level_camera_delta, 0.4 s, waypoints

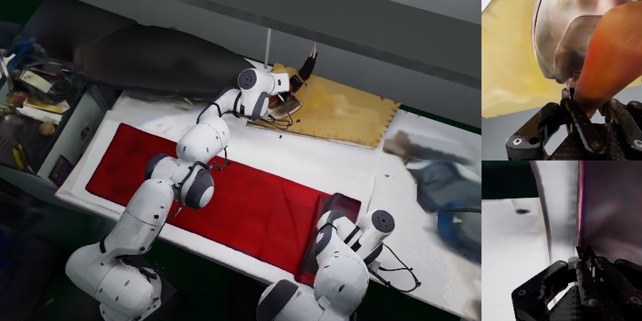R 396 1319 233, -1 100 0, -92 -1 40, 9. L 181 1249 847, 46 79 41, -66 0 75, 30. Camera 1362, 0 92 39, 100 0 0

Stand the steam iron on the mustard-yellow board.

R500500500500500500491 L509506499503500495470
